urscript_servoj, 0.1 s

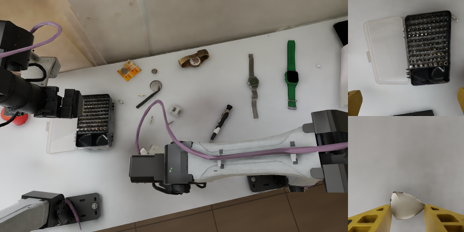R joints 81 100 63 -54 0 28, 46 -21 36, 0 -2 -100, 80 -60 1, 31. L joints -15 76 72 -78 -1 -5, 233 249 182, 16 -2 -99, -18 -98 -1, 94. Camera 7 2 689, 30 -5 -95, -16 -99 0
servoj([1.4116, 1.7505, 1.0977, -0.9359, 0.0031, 0.4810]) # right
rq_move(171) # right
servoj([-0.2656, 1.3238, 1.2644, -1.3547, -0.0176, -0.0885]) # left
rq_move(1) # left

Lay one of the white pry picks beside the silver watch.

servoj([1.4089, 1.7219, 1.1154, -0.9500, -0.0023, 0.4783]) # right
rq_move(181) # right
rq_move(0) # left
